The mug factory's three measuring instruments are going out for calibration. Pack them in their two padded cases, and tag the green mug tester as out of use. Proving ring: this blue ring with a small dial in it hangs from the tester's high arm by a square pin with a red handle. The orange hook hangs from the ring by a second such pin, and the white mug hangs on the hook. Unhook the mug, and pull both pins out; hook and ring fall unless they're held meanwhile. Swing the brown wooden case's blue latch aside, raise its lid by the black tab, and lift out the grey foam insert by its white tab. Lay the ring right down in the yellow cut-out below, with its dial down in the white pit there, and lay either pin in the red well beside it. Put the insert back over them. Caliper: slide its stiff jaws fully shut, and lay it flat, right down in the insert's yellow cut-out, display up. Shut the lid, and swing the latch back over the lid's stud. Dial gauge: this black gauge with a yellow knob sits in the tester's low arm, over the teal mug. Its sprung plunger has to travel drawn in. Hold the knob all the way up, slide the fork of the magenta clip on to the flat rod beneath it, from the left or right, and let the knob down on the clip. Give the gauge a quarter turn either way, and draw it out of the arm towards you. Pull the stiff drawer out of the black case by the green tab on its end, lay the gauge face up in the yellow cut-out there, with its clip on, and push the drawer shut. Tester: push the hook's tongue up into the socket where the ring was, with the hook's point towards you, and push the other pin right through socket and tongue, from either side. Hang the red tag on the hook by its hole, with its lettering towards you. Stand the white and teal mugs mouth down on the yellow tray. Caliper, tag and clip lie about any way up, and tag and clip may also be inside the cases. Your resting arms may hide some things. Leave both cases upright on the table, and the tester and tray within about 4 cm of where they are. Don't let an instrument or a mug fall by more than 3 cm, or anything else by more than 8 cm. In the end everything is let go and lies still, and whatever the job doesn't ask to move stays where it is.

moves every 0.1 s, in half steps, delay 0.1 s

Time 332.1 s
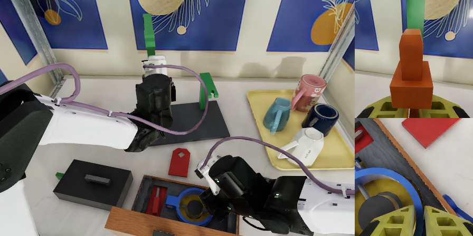C546 R516639317461578548578500563009 L482591387485501599599500515008

R492480505502500502492
R492486505
R492492505500500500492
R492492505
R492490505
R492484505
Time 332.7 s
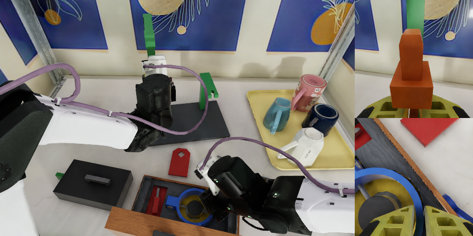C546 R516640317461579548578500563009 L482591387485501599599500515008

R492484505
R492484505
R492484505
R492486505
R492488505
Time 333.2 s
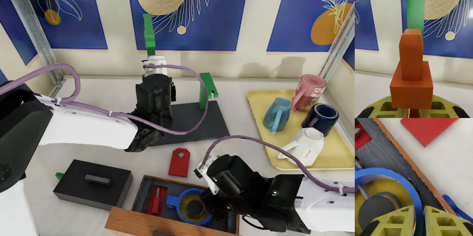C546 R516640317462579548578500563009 L482591387485501599599500515008

R494490502
R496492502
R496494502
R496494502
R496494502
R496494502
R498494500
R498496500
R498496500
hold
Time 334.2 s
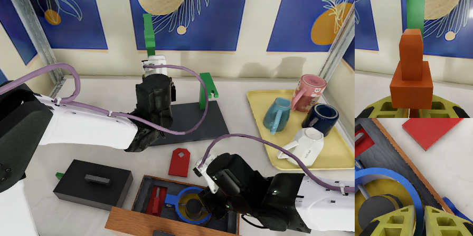C546 R515639318461579548578500563009 L482591387485501599599500515008

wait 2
R502504500498500498492
R502510500
R500514502
R498516502500500502492
R500522502
R504530500
R510538495498500496492
R513540491495500492492
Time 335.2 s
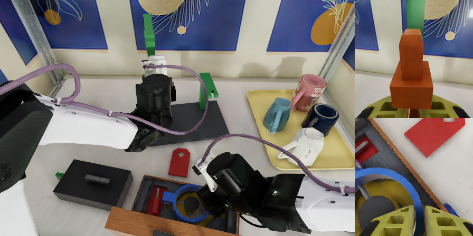C546 R514638319459576550578501563009 L482591387485501599599500515008

R512536493495500492492
R512530493496500494492
R512530493496500494492
R512528493496500494492
R512528493496500494492
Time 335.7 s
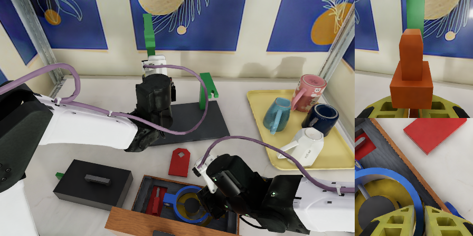C546 R514639318459577549578501563009 L482591387485501599599500515008

R512526493496500494492
R514526493496500494492
R515526491495500492492
R517524491493500492492
R517524489493500490492
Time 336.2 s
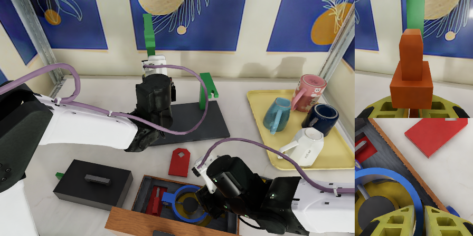C546 R513639319458575550578501563009 L482591387485501599599500515008

R517524489493500490492
R517524489493500490492
R517524489493500490492
R517524489493500490492
R517524489493500490492
R519512489493500490492
R523502486493500490492
R523486486493500492492
R521472486496500494492
R513470491
R502468498502498502492
R496474504502500502492
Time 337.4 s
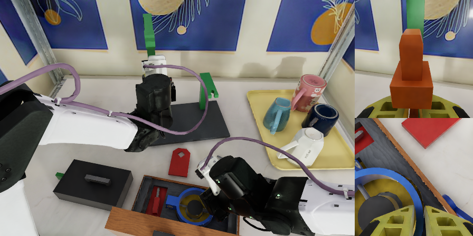C546 R516639317460578549578500563009 L482591387485501599599500515008

R494480504
R494488504500500500492
R496494504498500498492
R496494504
R494490504
R494486504
R494484504
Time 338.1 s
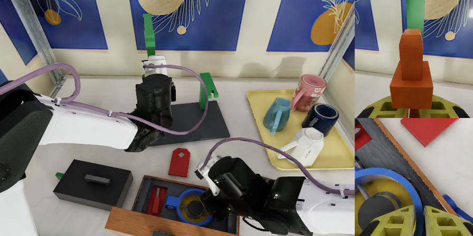C546 R516640317461579548578500563009 L482591387485501599599500515008

R494484504
R494484504
R494484502
R494486502
R494490502
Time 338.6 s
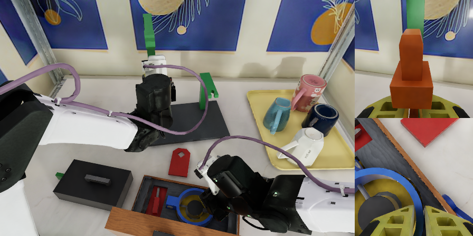C546 R516640317462579548578499563009 L482591387485501599599500515008

R494490502
R494492502
R494492502
R494492502
R496494502
R496494502
R496494502
R496494500
R496494502
R496494502
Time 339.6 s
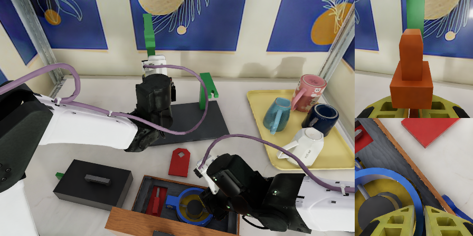C546 R516639317462579548578499563009 L482591387485501599599500515008

R498496502
R498498502
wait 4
R500498502502502500492
hold
R500500502
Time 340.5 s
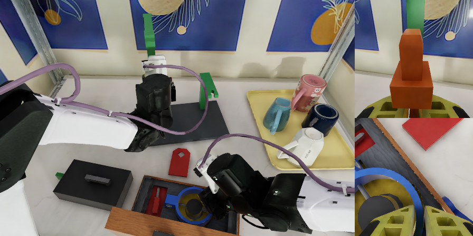C546 R515638317461579548578500563009 L482591387485501599599500515008

R500504502500502498492
R500510502
R498514504
R498518504500500500492
R502526502
R508532495
R511540491495500492492
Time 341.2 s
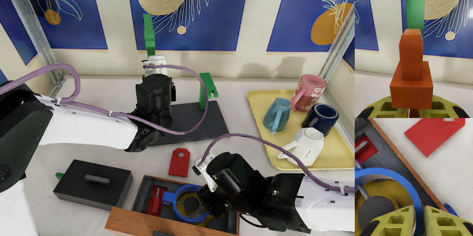C546 R514637319459576550578501563009 L482591387485501599599500515008

R517542487495500490492
R517538487493500490492
R517534489495500490492
R515532491495502492492
R515532489495500492492
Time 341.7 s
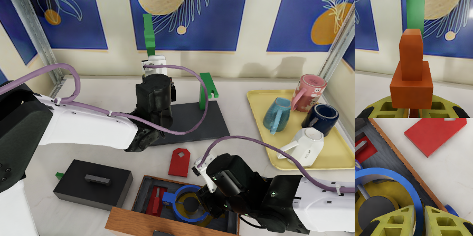C546 R514638319459576550578501563009 L482591387485501599599500515008

R517532491495502490492
R517528491495502490492
R515524491495500490492
R517524491495500490492
R517524491495502490492
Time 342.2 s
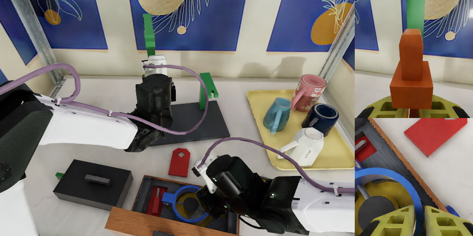C546 R513639319458576550578501563009 L482591387485501599599500515008

R517524491493502490492
R517524491493502490492
R517524491493500490492
R517524491493500490492
R517524489493500490492
R517524487493500490492
R517524487493500490492
R517524489493500490492
R521514486493500490492
R523504484493500490492
R523492484495500492492
R523480484496500494492
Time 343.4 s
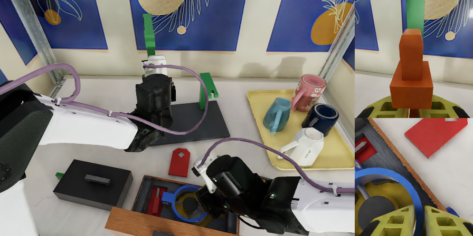C546 R513639319458576550578501563009 L482591387485501599599500515008

R517478489
R508476495500500500492
R498478502
R496482504502500502492
R496486504
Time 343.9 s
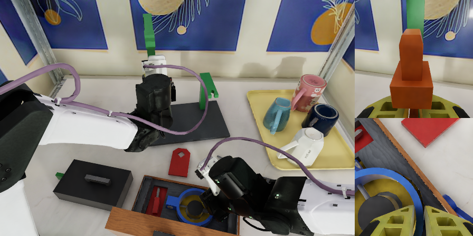C546 R516640317461578548578500563009 L482591387485501599599500515008

R496492502500500500492
R496490504
R496490504
R496488502
R494486502
R494488502
R496486502
R496488502
R496488502
R496490502
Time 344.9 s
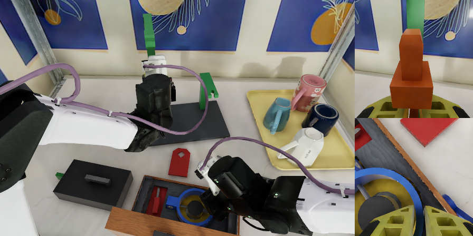C546 R516640317462579548578500563009 L482591387485501599599500515008

R496490502
R496492502
R494492500
R494492500
R496492502
R496494502
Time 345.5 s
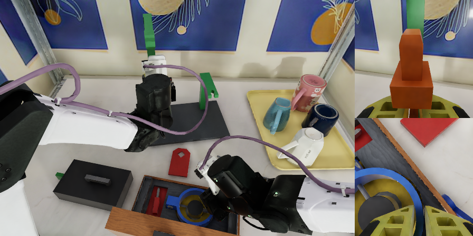C546 R516639317462579548578500563009 L482591387485501599599500515008

R496496502
R494496500
R496496502
R496496502
R496496502
R496496502
R496496502
R496496502
R496496502
R496496502
R496496502
R496496502
R496498502
R496498502
R498498502
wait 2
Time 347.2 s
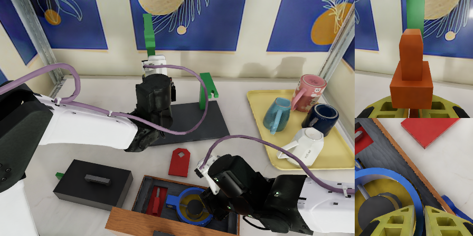C546 R516639317461579548578500563009 L482591387485501599599500515008

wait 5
R500504500500500498492
R500508500498500496492
R500512500498500494492
R498514500496500494492
R500516500495500492492
R502516498496500494492
R504516498496500494492
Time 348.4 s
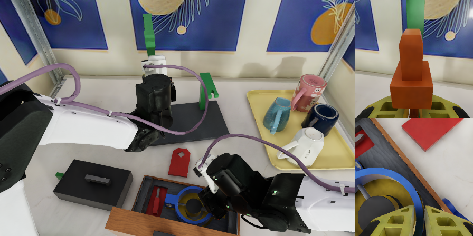C546 R515639318461578548578500563009 L482591387485501599599500515008

R504514498496500494492
R504516498496500494492
R504512498496500494492
R504512496
R506512494
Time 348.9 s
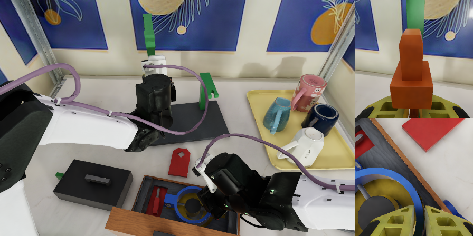C546 R515639318462579548578500563009 L482591387485501599599500515008

R508512493
R510512493
R510512493
R508510493
R508510493
R508510493
R508510495
R508510495
R508510495
R508510495
R510510495
R510510493
R510508493498500498492
R510508493
R511508491
R511508491
R513508491
R513508489500500498492
R513508489
R515508489
R517508487500500500492
R515508487
R513508489
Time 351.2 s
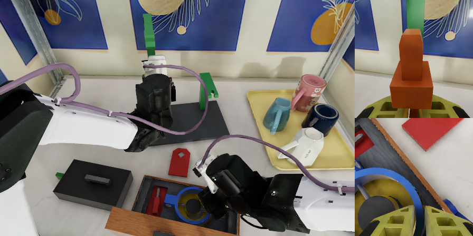C546 R516640317462579548578500562009 L482591387485501599599500515008

R504502496
R498492500
R496492500
R496492502
R496492502
R496492500
R496492500
R496492502
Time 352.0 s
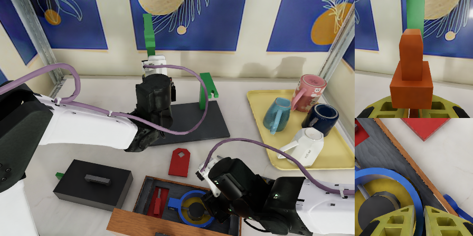C546 R517641316463580547578500562009 L482591387485501599599500515008

R496492502
R496494502
R494494502
R494494502
R494494502
R494494502
R496494502
R496494502
R496496502
R496496502
R496496502
R496496502
R496496502
R496496502
R496496502
R496496502
R496496502
R496498504
R494500504502500504492
R494502504
R494506504
R496508502
R498512502
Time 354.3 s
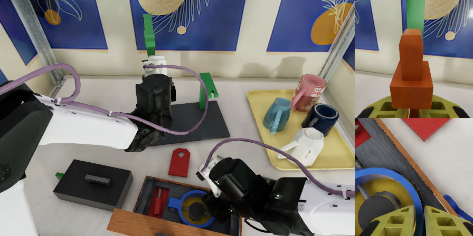C546 R517641316462580547578500563009 L482591387485501599599500515008

R498512502
R498510502
R498510502
R498510502
R498510502
R498510502
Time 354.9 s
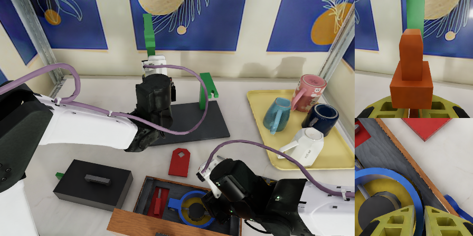C546 R517641316462579548578500563009 L482591387485501599599500515008

R498508502
R498504502
hold
hold
hold
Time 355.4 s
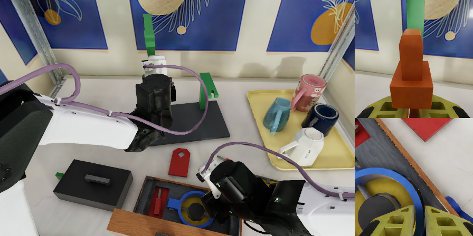C546 R517642316461578548578500563009 L482591387485501599599500515008

hold
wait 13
R502502500500500498514
R502502500500500498509
R502504500500500498507
R502502498
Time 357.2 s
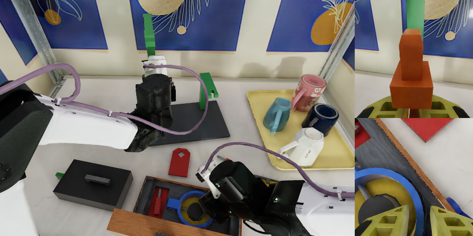C546 R517642316461578548578500563018 L482591387485501599599500515008

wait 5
R508496493
R513492489498502496500
R526476474498502494500
R537462461495500492500
R555434484504496502500
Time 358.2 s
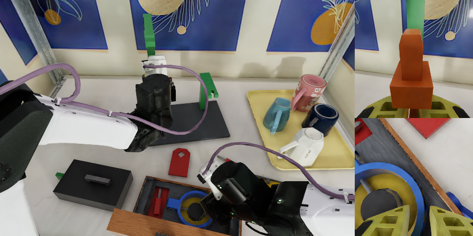C546 R518639313460579547577501564018 L482591387485501599599500515008

R571416513511492509500
R579434536513486511519
R577464539513476509519
R562490530510466505510
R535500508506462504500
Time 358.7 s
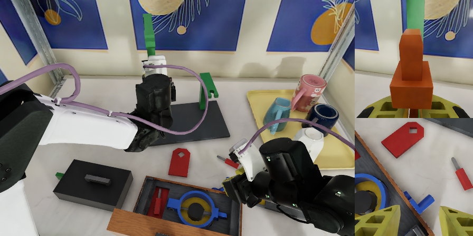C546 R533627322456570556579501561036 L482591387485501599599500515008

R521500513511460509500
R520506525515458515500
R535514542517462517500
R517502535519466517500
R510498531525462518500
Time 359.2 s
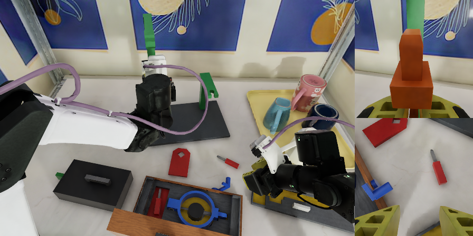C546 R547634330447568550572506569036 L482591387485501599599500515008

R512496531532464520500
R522510532527470518500
R518508527527472516500
R505492520527474514500
R495490520525478512500
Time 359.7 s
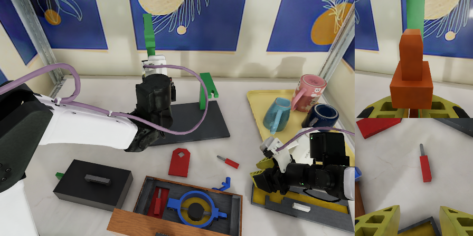C546 R552639334437561548564506577036 L482591387485501599599500515008

R487492519521482511500
R485496519517486509500
R487496519515488509500
R489496515513490509500
R489496513511490509500
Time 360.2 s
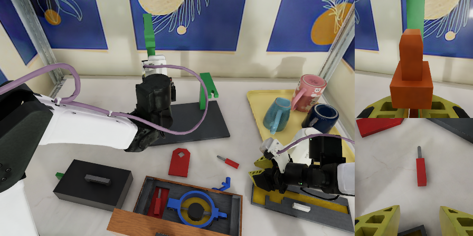C546 R551642337432556548559503581036 L482591387485501599599500515008

R489496511511490509500
R489498511511492507500
R490494507509492507500
R490490505507492508500
R490490499505494508500
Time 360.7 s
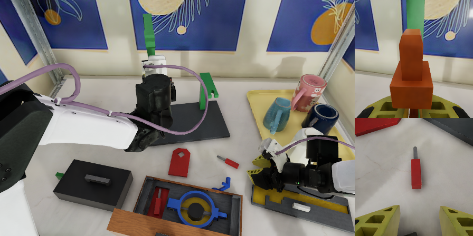C546 R551644339431554549558500581036 L482591387485501599599500515008

R490490499505494508500
R490490497503494508500
R490492495501494508500
R492494495500494506500
R496496496
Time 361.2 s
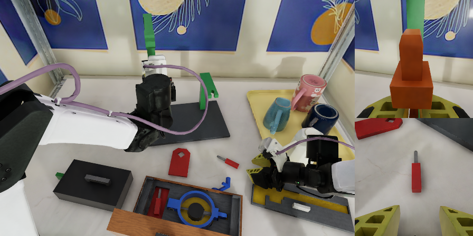C546 R551643339429551549557500582036 L482591387485501599599500515008

R498498498
hold
hold
hold
hold
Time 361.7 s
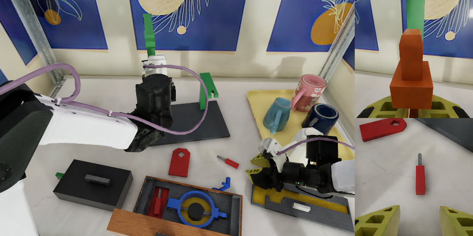C546 R550643339428550548555501583036 L482591387485501599599500515008

R495502510
R489506519502502500500
R484508525
R480506532506504500500
R480506534506506498500
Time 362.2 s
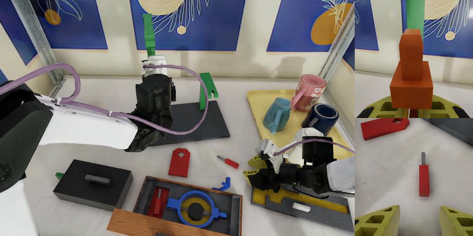C546 R547645339426550545554502584036 L482591387485501599599500515008

R483506535506506498500
R485506535506508496500
R489504537506508496500
R493500537508508495500
R494500534506508498500
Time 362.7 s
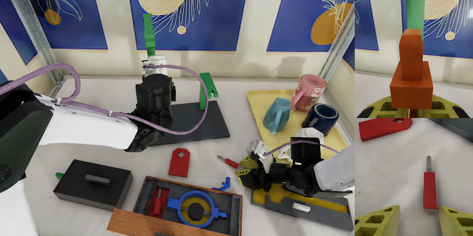C546 R543648341425550544552503585036 L482591387485501599599500515008

R494500530506508498500
R490502529504506496500
R492504527504506496500
R498504522502506496500
R501502518502508496500
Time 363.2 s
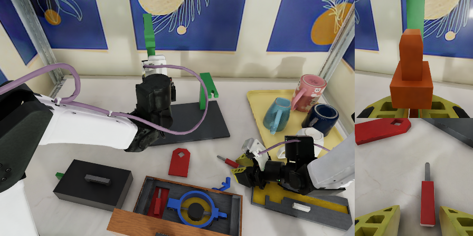C546 R540648343425549545552501586036 L482591387485501599599500515008

R503502516500508496500
R505502516500508496500
R505502514500508496500
R505502514500508496500
R505502514500506496500
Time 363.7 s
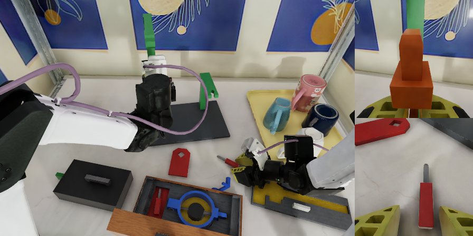C546 R540648344425549545552501585036 L482591387485501599599500515008

R505502512500506496500
R503502508
hold
hold
hold
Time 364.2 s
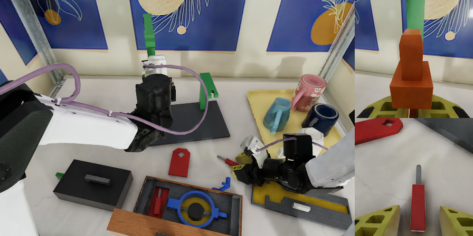C546 R541648346427550547555500584036 L482591387485501599599500515008

hold
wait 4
R500502498500500500469
R500502498500500500470
R502502498500500500487
R502502498500500500494
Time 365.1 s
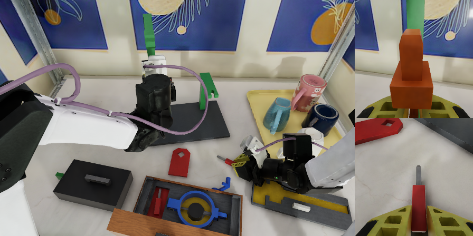C546 R541648346428550547555500584012 L482591387485501599599500515008

R502502498500500500494
R502502498500500500494
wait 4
R502502496
hold
R500502496
R498502496
R500502496
R500502496
hold
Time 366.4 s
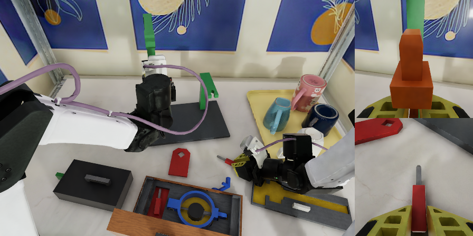C546 R541648346428550548555499584012 L482591387485501599599500515008

R500502496
hold
R500502496
R498502496
R500502496
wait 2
R498502496
R498502496
hold
R500472496496500500490 L502478498496500500494
R500442496 L502456498492502499494
R493418517508494497490 L502456498494502498494
R487404545526488496490 L500452496
R486414559532488496490 L498464494502500494494
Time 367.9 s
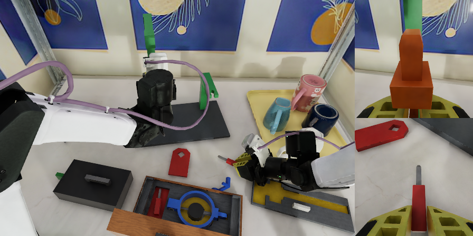C546 R541643344428552546554501584012 L482590387485505599599503515008

R477414564540482495490 L500476496
R469406568548478495490 L500476498
R472414560544482497490 L502472498504502494494
R470408562548480497490 L502472498504502494494
R466408563550478494490 L500476498504502494494
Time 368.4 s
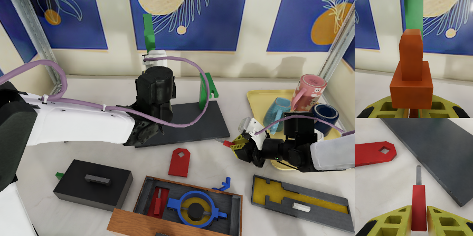C546 R539634354427548548547484587012 L482589387485506599599502515008

R468414556544480497490 L500484498
R464408559546478497490
R462408555548476497490 L502504500
R465418547542480499490 L502506500
R461408547546478497490 L500504500
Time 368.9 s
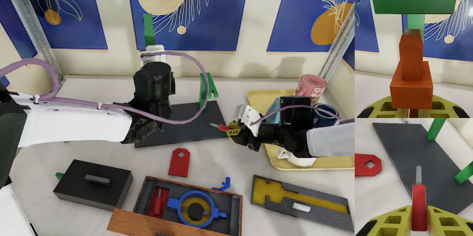C546 R535625362424541550537464586012 L482585386485504599599499515008

R459402549550476496490 L500504500
R463408545544480499490 L500504500
R461402545548480499490 L500504500
R459400541550478496490 L500504500
R463408537544480499490 L500504500
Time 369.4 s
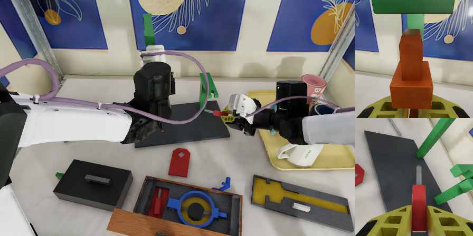C546 R531616369421535551528447580012 L482585386486505599599499514008

R461396539550480498490 L500504500
R459394537552480496490 L500504500
R451382542560476496490 L500504500
R449372540564476495490 L500504500
R450372534564476495490
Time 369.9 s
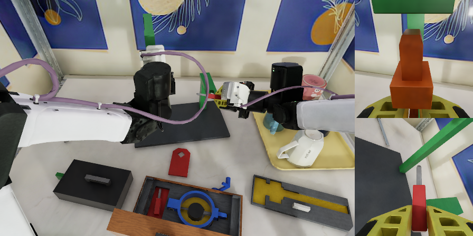C546 R524602377417526550516426565012 L482585386486505599599499514008

R450372530566478495490 L500504500
R450372526566478495490
R449370522566478495490
R451368520568480495490
R453368513568480495490
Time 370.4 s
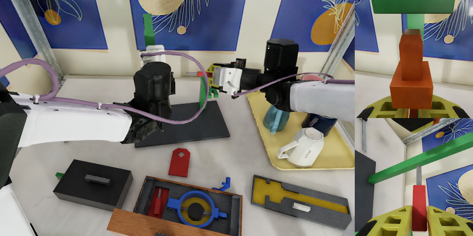C546 R518588382414517547506410543012 L482585386486505599599499514008

R464396507552484498490
R466404502548486499490
R468408500546488501490
R466404500546488501490
R472414498538488503490
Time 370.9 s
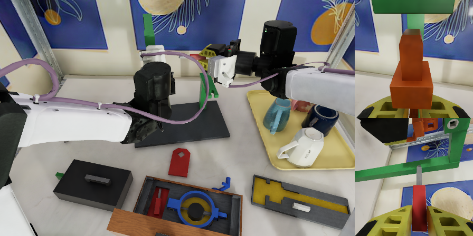C546 R513577385411510544500402521012 L482585386486505599599499514008

R470422496534490504490
R468432494528492504490
R463434493526494504490
R466434494526494504490
R472434498525496506490
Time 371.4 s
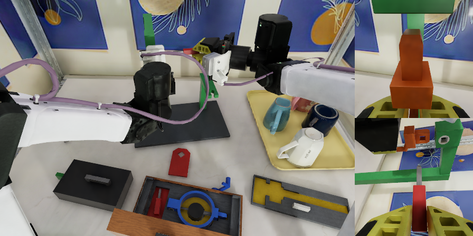C546 R508573384409507541497401512012 L482585386486505599599499514008

R476436502523498506490
R476438502523500506490
R474436502523500506490
R480436501523500506490
R486438505521502507490
